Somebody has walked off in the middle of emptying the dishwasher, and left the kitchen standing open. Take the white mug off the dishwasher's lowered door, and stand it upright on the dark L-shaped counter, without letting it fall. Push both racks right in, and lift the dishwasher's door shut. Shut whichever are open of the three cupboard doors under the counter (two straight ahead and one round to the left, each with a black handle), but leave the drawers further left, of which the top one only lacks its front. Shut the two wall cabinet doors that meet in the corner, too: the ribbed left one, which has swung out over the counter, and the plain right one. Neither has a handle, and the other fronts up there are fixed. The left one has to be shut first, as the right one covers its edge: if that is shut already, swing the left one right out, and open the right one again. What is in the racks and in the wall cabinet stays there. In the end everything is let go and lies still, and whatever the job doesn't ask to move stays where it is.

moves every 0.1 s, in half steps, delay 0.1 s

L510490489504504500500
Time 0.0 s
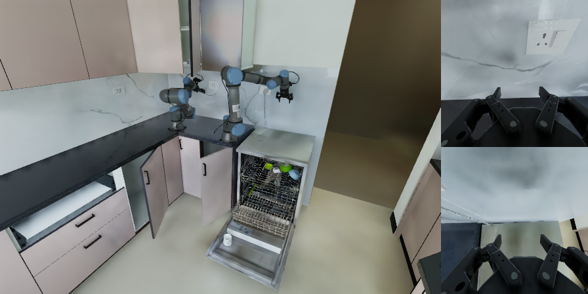C525 R648619746523588541587500451088 L448619856540552575587503452087

L537464458516516497500
L572428408533534495500
L598400352548552493500
L605384297560566491500
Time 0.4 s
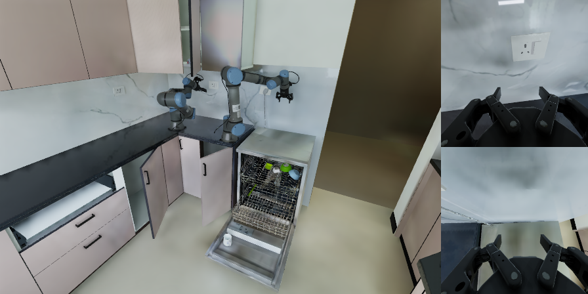C525 R648619746523588541587500451088 L456610845551542575580508441087

L593380249567574488500
L569390217574576487500
L535410202575574484500
L501436214572568483500
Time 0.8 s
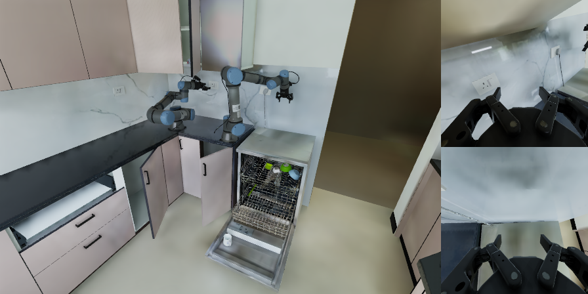C525 R648619746523588541587500451088 L472590800583508555550534420087

L476460245562560486500
L465480302549546488500
L471492374531528492500
L487498444513512496500
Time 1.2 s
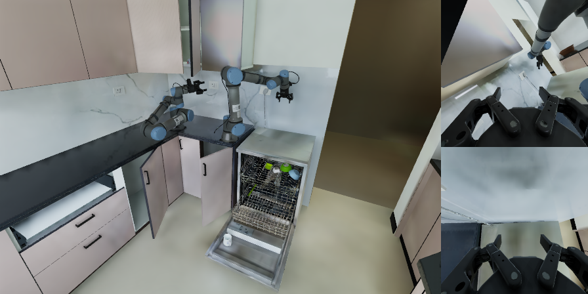C525 R648619746523588541587500451088 L468582758597486521526560424087

L498500486
hold
hold
hold
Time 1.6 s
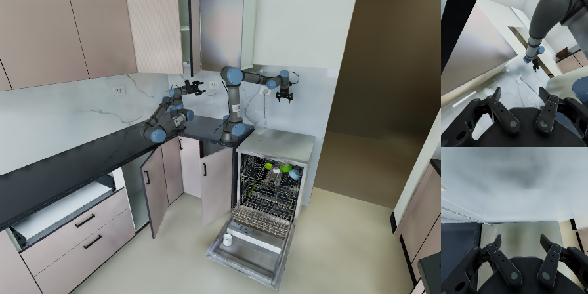C525 R648619746523588541587500451088 L467583753597484518524562426087

L494494478504506500500
L480482421515524499500
L449468342531550501500
L407458281543570497500
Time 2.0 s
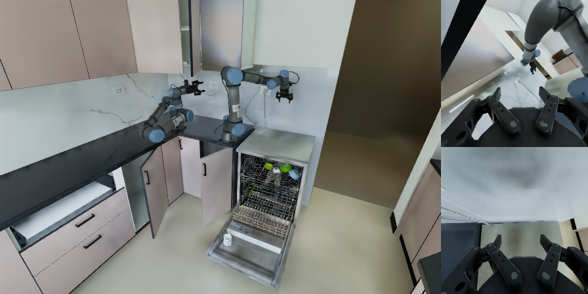C525 R648619746523588541587500451088 L464580741598483504515568429087

L358456253550582494500
L318460263551584487500
L299468297548580484500
L316478351538566482500
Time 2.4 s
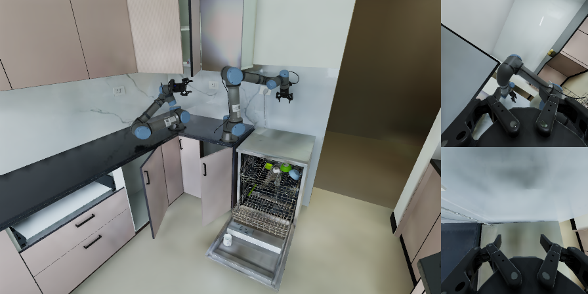C525 R648619746523588541587500451088 L434573699585485450488588454087

L371486411524544486500
L440494462510520493500
L485498492
hold
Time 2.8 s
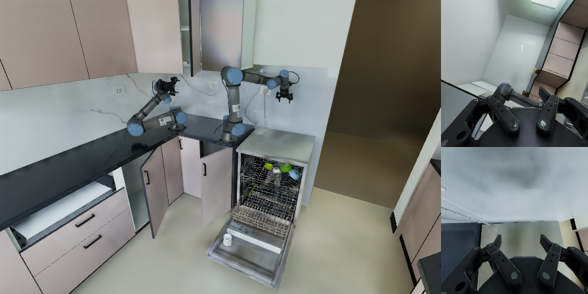C525 R648619746523588541587500451088 L418571687573486433486593465087

hold
hold
L501494502502498499500
L502476510500490496500
L503452521500480491500
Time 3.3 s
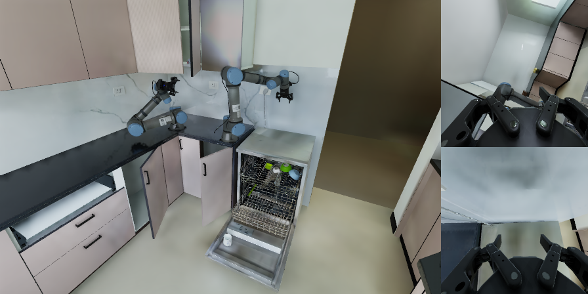C525 R648619746523588541587500451088 L418570688573486434486593465087

L501428535499470485500
L496410548500460482500
L486396560499452479500
L473386568500444478500
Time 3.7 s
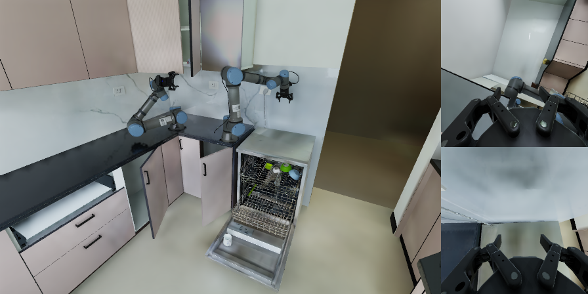C525 R648619746523588541587500451088 L418557694583478449502593464087

L454382575500440476500
L435382582502436477500
L414390585500434478500
L394400584501432479500
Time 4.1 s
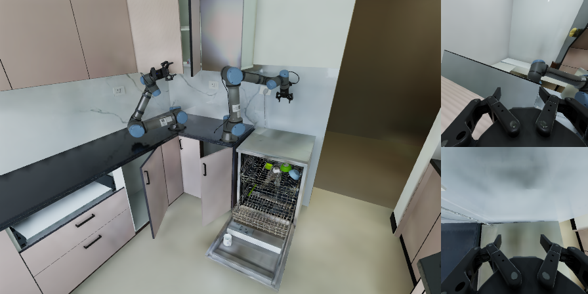C525 R648619746523588541587500451088 L407533710592464488532591472087

L379414580498434481500
L366430573499436483500
L360444564498438486500
L361460553497444488500
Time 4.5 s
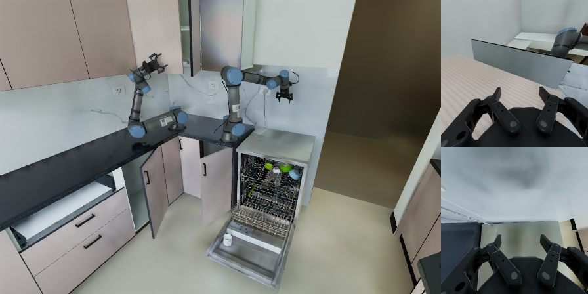C525 R648619746523588541587500451088 L387521722587455521549586486087

L371472541498450490500
L390484530497460493500
L415492523498470496500
L446496512499482498500
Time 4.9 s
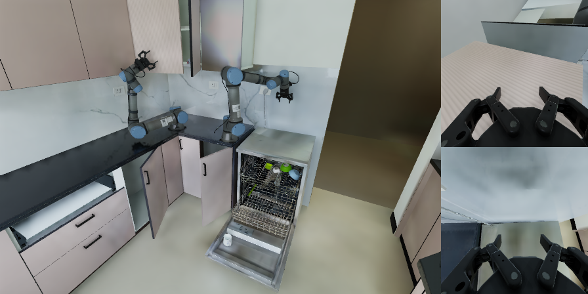C525 R648619746523588541587500451088 L363516730572451548556583501087

L477500507500492500500
L494500501
hold
hold
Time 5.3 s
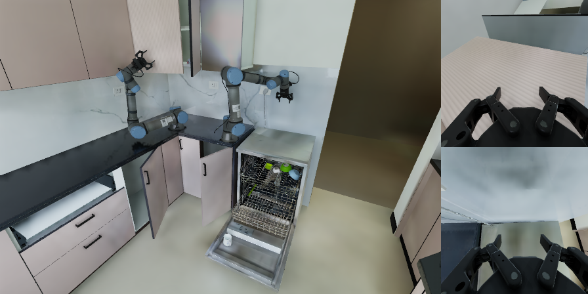C525 R648619746523588541587500451088 L360516731571451551556583503087

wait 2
R507506488499506503500
R525524450497520508500
R551550394495544518500
R568578332493566528500
R571602278492586535500
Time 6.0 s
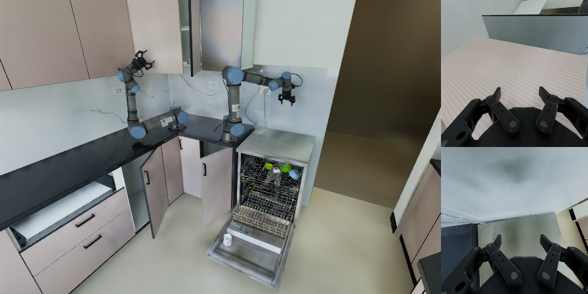C525 R654625735524590536577505437088 L360516731571451551556583503087

R556624227490600540500
R530584311494568525500
R508592290493576528500
R481610252493588532500
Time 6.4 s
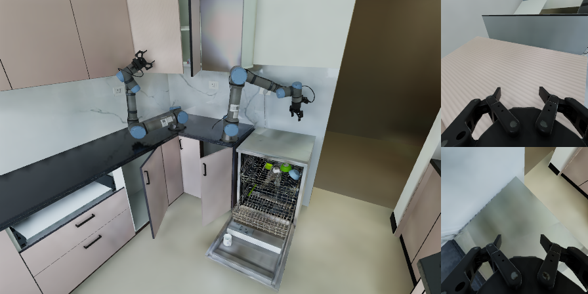C525 R662644695519596520534513407088 L360516731571451551556583503087

R482600276495580531500
R451602277496578529500
R417612260495588531500
R422602285496578529500
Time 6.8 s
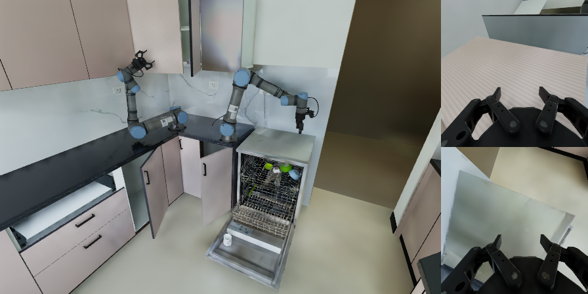C525 R657662654507599510482511402088 L360516731571451551556583503087

R403596309497574526500
R377600313496576529500
R387590332496566524500
R390576366497556521500
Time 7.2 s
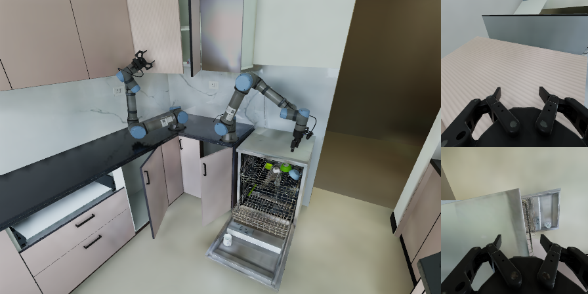C525 R637682615493599507435501424088 L360516731571451551556583503087

R389570384498552519500
R366582369498562523500
R415550423498536514500
R460522468499516507500
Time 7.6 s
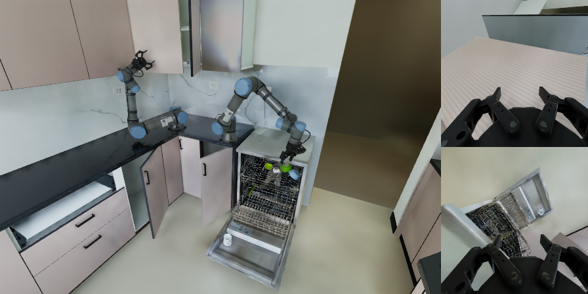C525 R617694595483598510414490449088 L360516731571451551556583503087

R489506492
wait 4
R500508491
R495534471499504498500
R488574442498510496500
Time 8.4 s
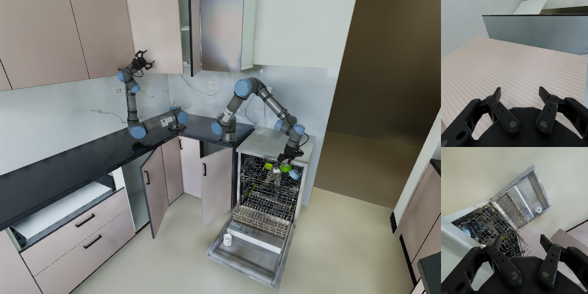C525 R614698591482598510412488453088 L360516731571451551556583503087

R474618413497516495500
R458656389497522495500
R434694376497526495500
R406726372495528494500
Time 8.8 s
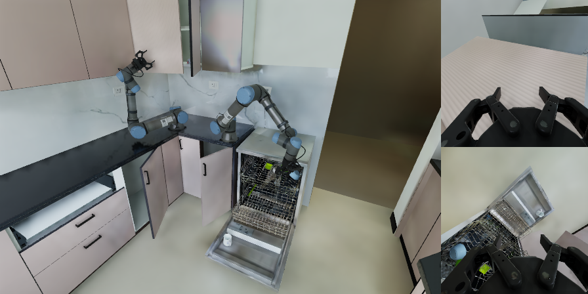C525 R609719575486598510408490463088 L360516731571451551556583503087

R376752380494530492500
R412668427496520495500
R394680440496522495500
R366706451496524495500
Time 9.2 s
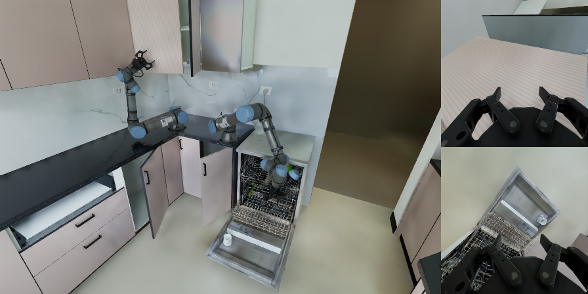C525 R590758556491599509402493479088 L360516731571451551556583503087

R377684457496522495500
R369682481496522495500
R349698499493524494500
R362678504496522495500
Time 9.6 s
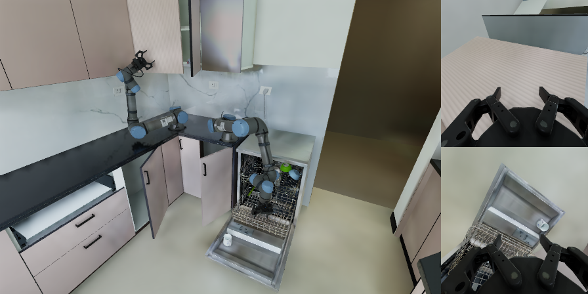C525 R568791550495600507400495493088 L360516731571451551556583503087

R364664527496520497500
R360666545494520496500
R374650542495518498500
R391628554496516497500
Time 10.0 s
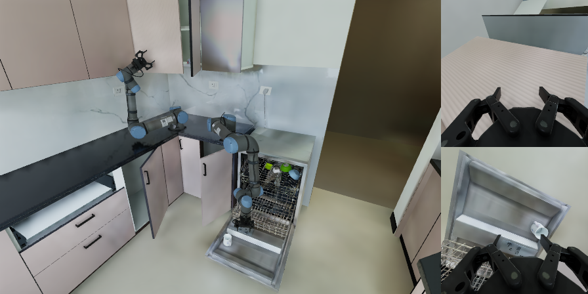C525 R537828557498600503400498509088 L360516731571451551556583503087

R397620562496516497500
R370646584494520496500
R406606573496514497500
R445564546497508499500
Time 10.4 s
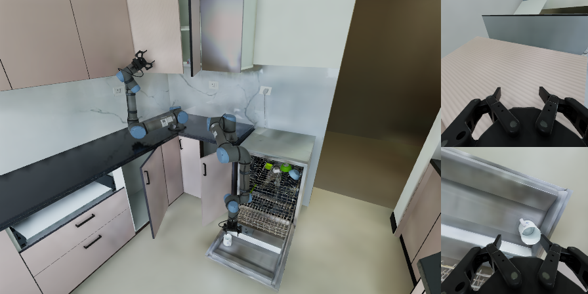C525 R521846567500600501402500517088 L360516731571451551556583503087

R477526522
R494506505
hold
hold
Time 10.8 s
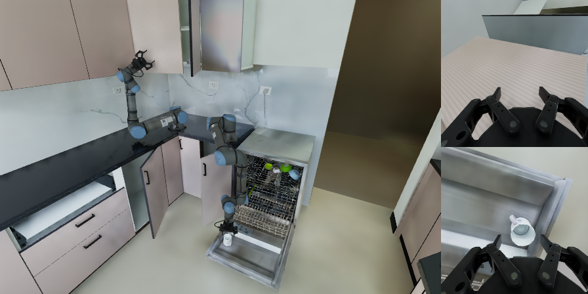C525 R516852571500600500402500520088 L360516731571451551556583503087

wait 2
R493504503
R486510507
R487520506
R493526503
R500526500
R499522503
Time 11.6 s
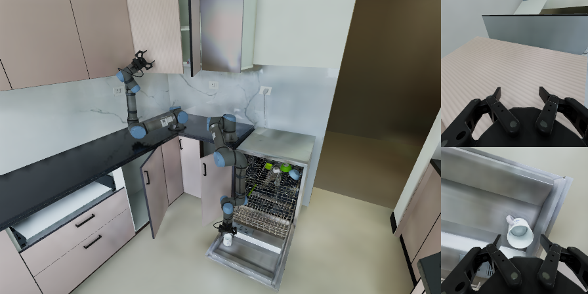C525 R514856572500600500402500520088 L360516731571451551556583503087

R499520503
R499520503
R501518502
R501516502
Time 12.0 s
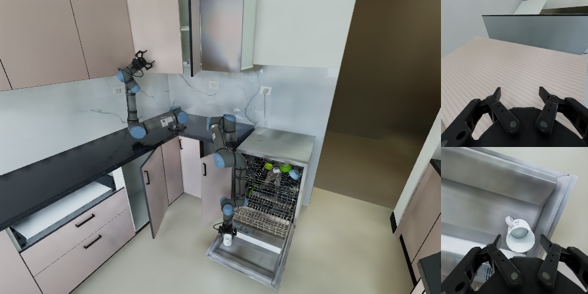C525 R514859572500600500402500520088 L360516731571451551556583503087

R501514502
R501514502
R499512503
R499512503
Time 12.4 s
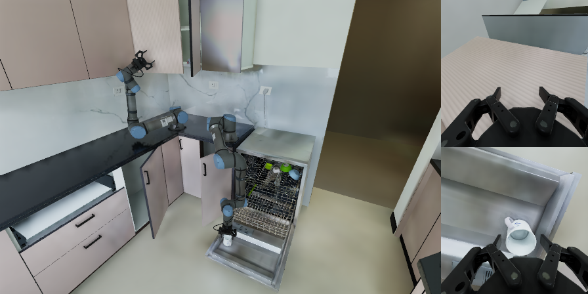C525 R514861572500600500402500520088 L360516731571451551556583503087

R501510502
R501510502
R501508502
R500508504
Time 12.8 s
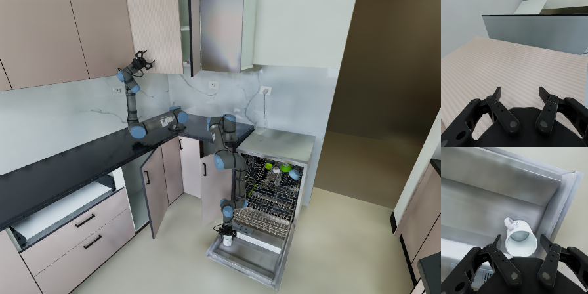C525 R514862572500600500402500520088 L360516731571451551556583503087

R499508503
R499508503
R501508502
R501508502
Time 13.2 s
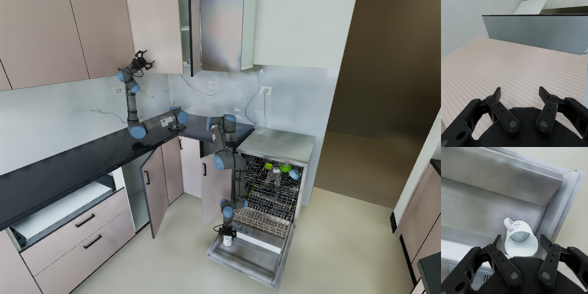C525 R514863572500600500402500520088 L360516731571451551556583503087

R501508502
R501508502
R500508504
R501508502
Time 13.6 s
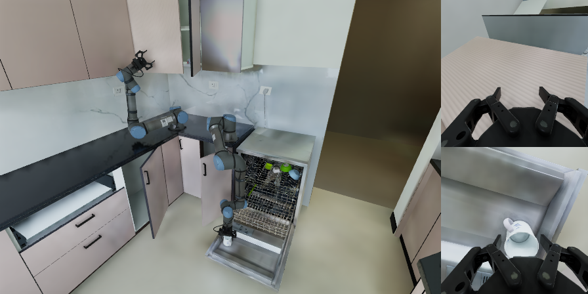C525 R514864572500600500402500520088 L360516731571451551556583503087

R501506502
R501504502
R501504502
R501504502
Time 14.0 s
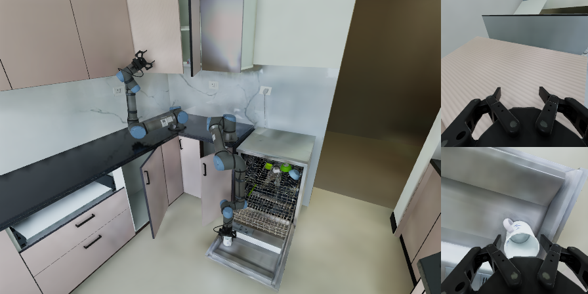C525 R514865572500600500402500520088 L360516731571451551556583503087

hold
hold
hold
R501500502500500500460
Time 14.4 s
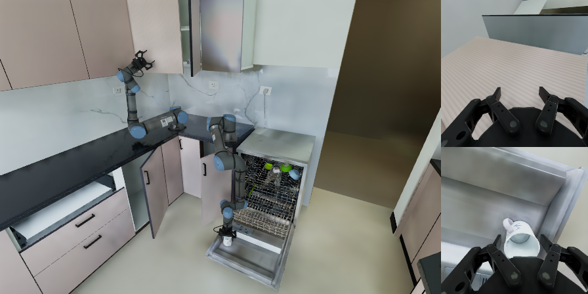C525 R514865572500600500402500520088 L360516731571451551556583503087

R501500502500500500460
R500500500500500500460
R499500498500500500460
R500500500500500500460
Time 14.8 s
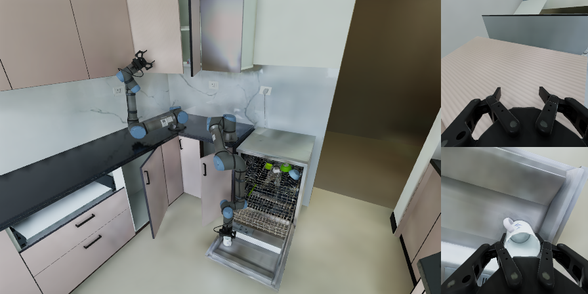C525 R515865572500600500402500520067 L360516731571451551556583503087

R500500500500500500460
R500500500500500500460
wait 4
R500492500
R500484500
R500472500
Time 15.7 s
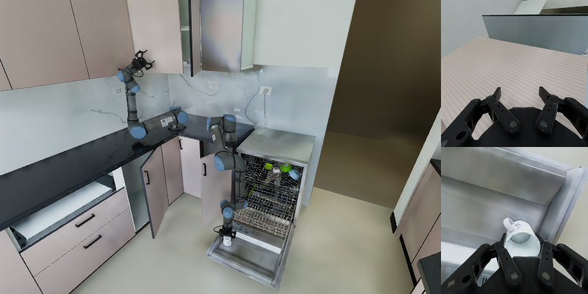C525 R514865573500600500402500520067 L360516731571451551556583503087

R501466493
R500466496
R501466493
R500478496
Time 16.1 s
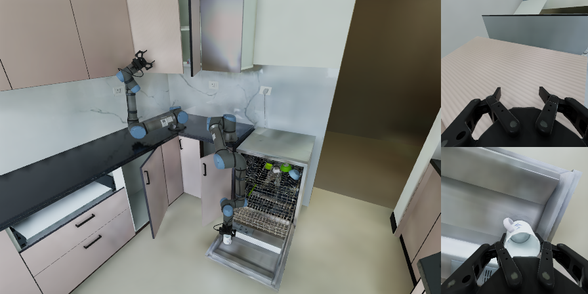C525 R514859573500600501402500520067 L360516731571451551556583503087

R499488494
R500496496
R500496496
R501496497
R500496496
R501498497
